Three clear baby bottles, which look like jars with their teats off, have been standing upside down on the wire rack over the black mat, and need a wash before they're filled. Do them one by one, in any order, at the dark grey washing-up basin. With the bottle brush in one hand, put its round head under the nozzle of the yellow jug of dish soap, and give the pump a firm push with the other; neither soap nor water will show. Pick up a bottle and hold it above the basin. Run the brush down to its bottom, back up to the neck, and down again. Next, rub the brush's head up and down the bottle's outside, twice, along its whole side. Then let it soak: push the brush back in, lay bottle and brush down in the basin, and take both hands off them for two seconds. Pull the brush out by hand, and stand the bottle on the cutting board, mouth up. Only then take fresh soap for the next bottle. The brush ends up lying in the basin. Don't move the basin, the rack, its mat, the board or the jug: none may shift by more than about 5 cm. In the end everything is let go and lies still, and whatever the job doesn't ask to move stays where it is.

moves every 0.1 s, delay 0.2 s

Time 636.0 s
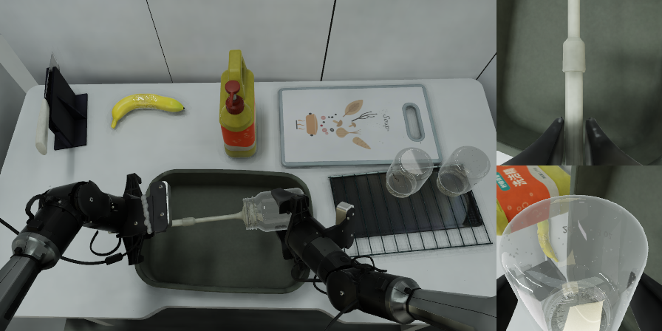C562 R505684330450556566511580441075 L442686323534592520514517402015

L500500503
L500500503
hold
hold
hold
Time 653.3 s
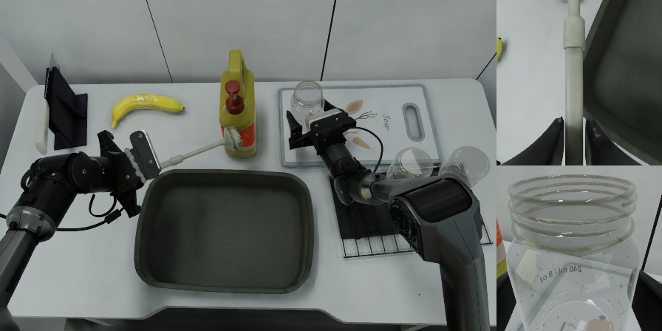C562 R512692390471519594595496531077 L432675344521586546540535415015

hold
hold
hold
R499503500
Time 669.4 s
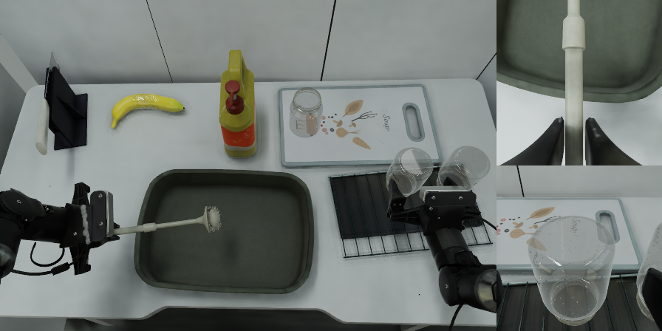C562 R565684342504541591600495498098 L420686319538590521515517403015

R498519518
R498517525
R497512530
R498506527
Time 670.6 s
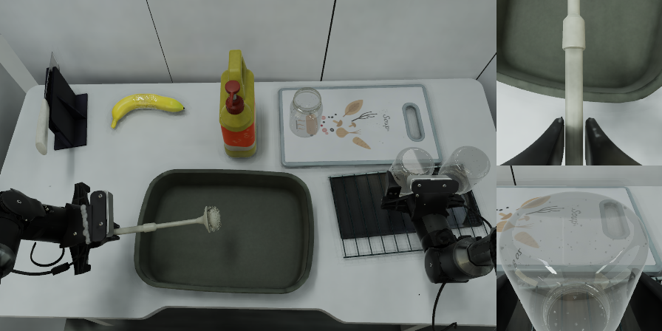C562 R564695352504542591600495498076 L420686319538590521515517403015

R500486503
R499474501501500502490
R497464500502500503490
R489461497502501509490
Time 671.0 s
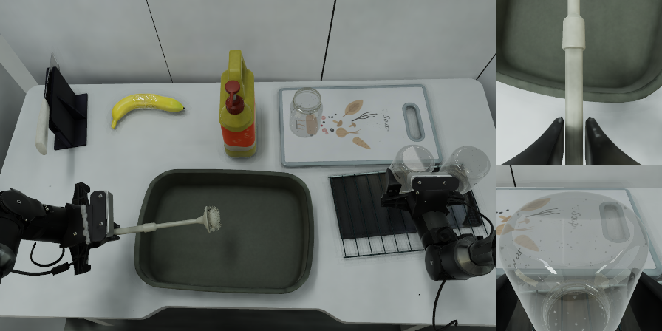C562 R564692353504542591600495498076 L420686319538590521515517403015

R481463493502502514490
R474468490502502520490
R473471488502503523490
R473475487501503525490
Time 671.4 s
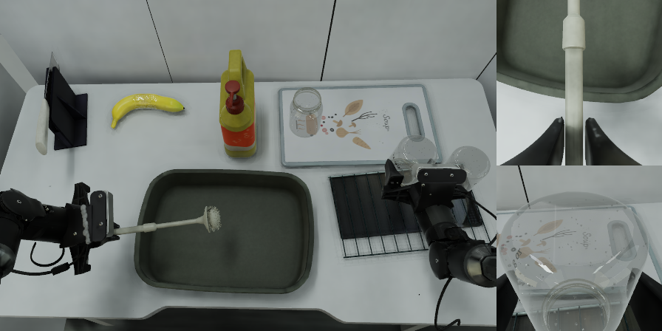C562 R560681352500540592600505498076 L420686319538590521515517403015

R473479485500503525490
R473484484498502525490
R472488483496502525490
R472491483495501525490
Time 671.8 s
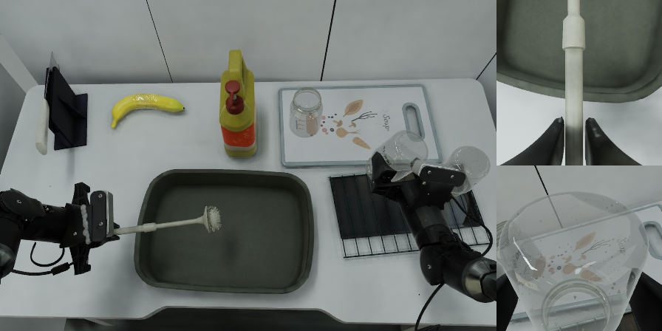C562 R552671349491536593594534495076 L420686319538590521515517403015

R472494483494501524490
R472497483492501524490
R471499482491500523490
R470501482490500523490
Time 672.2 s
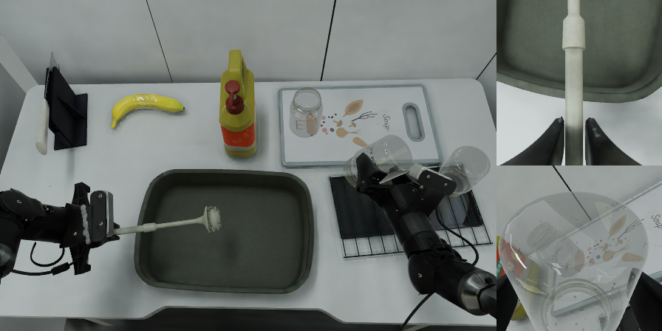C562 R544668345482538591582557492076 L420686319538590521515517403015

R470501483489500523490
R469503484488500522490
R468503485487501522490
R467503485487501522490
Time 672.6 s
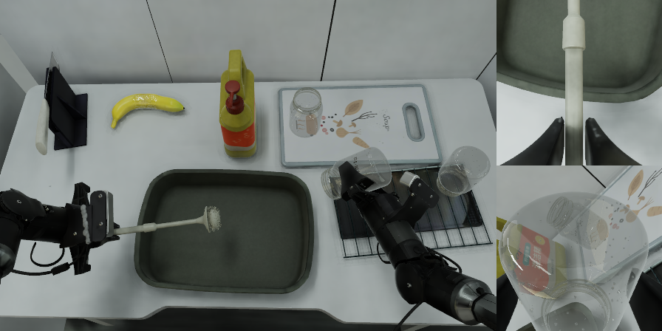C562 R536671340473543586566574484076 L420686319538590521515517403015

R467505485486502521490
R468507484485502520490
R467509484484502519490
R467510484483502519490 L503501500
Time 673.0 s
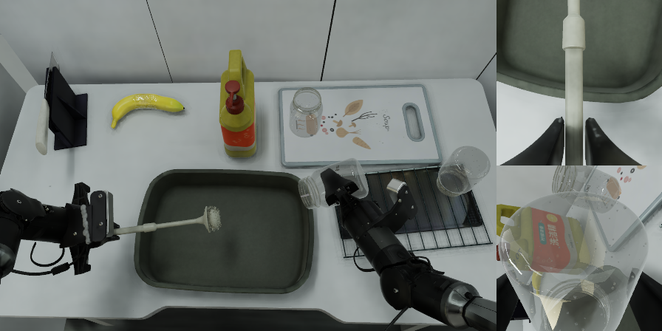C562 R528673337464546581549583474076 L420686319538590521515517403015

R467510484483503519490 L506501501
R467510484482504518490 L510501502
R469509484483504516490 L512501503
R477506488488503512490 L509501504
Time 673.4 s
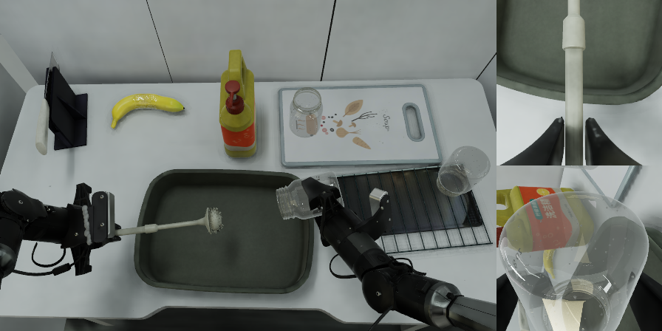C562 R518678333456552573528586456076 L422686318539590520514516402015

R481506491491502509490 L507501504
R482505493493502506490 L506501504
R482504493494501505490 L506501504
R484503494495501504490 L505500504
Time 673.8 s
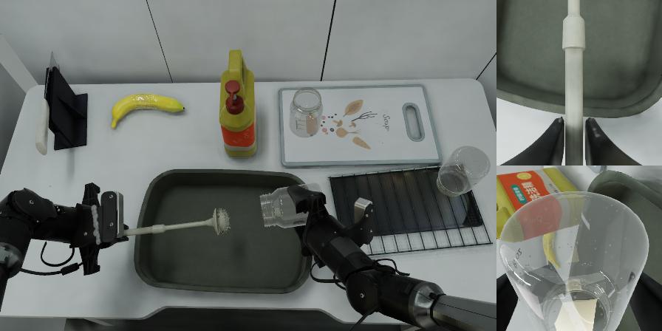C562 R511681330452554569516583446076 L425687319539590520514516402015

R487503494495501504490 L504500504
R490502495496500503490 L502500504
R491502496497500502490 L503500504
R490502496 L503500504
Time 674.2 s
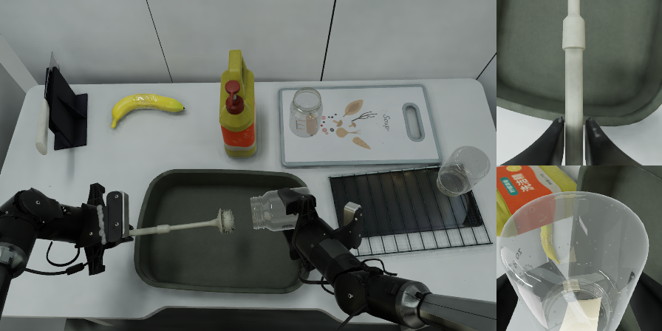C562 R508682329451555568512581443076 L427687319539590519514515402015

R489502496 L505500504
R491501496 L504500504
R494500498 L502500504
R496500499 L500500503
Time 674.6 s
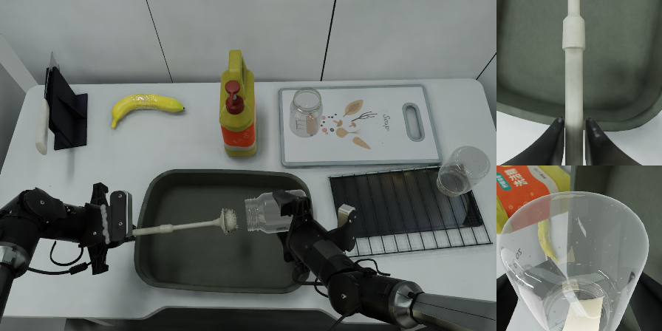C562 R505683328450556566511580441076 L428687319539590519514515402015

R498499499 L499500503
R498498499 L499500503
R498498499 L499500503
R498498500 L500500503
